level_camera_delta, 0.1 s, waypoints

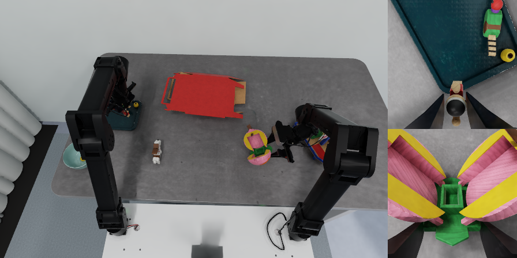R 288 829 421, -58 82 -4, -5 2 100, 54. L -288 755 566, -15 99 9, 51 0 86, 20. Camera 872, -1 85 53, 100 1 0

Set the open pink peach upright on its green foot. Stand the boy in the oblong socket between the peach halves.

R496501501501499516488 L500500500499500500487
